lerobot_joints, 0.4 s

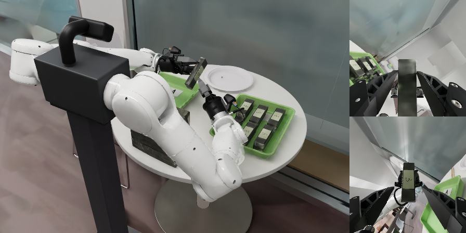R joints -83 -45 62 -84 98 14 52, 476 -133 243, 55 76 35, 58 -5 -81, 65. L joints 24 -68 -1 -48 -114 23 -59, 538 -86 280, 10 -99 13, -58 5 81, 41. Camera -537 -608 922, 69 41 -60, 50 -86 -1
{"right_j1.pos": -82.9, "right_j2.pos": -45.1, "right_j3.pos": 62.4, "right_j4.pos": -83.6, "right_j5.pos": 98.3, "right_j6.pos": 13.7, "right_j7.pos": 51.9, "right_grip.pos": 91, "left_j1.pos": 23.9, "left_j2.pos": -68.3, "left_j3.pos": -1.0, "left_j4.pos": -48.1, "left_j5.pos": -113.5, "left_j6.pos": 23.2, "left_j7.pos": -59.2, "left_grip.pos": 57}

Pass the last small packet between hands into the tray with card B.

{"right_j1.pos": -82.9, "right_j2.pos": -45.1, "right_j3.pos": 62.4, "right_j4.pos": -83.6, "right_j5.pos": 98.3, "right_j6.pos": 13.6, "right_j7.pos": 51.9, "right_grip.pos": 92, "left_j1.pos": 23.8, "left_j2.pos": -68.2, "left_j3.pos": -1.2, "left_j4.pos": -48.4, "left_j5.pos": -113.6, "left_j6.pos": 23.3, "left_j7.pos": -59.3, "left_grip.pos": 36}
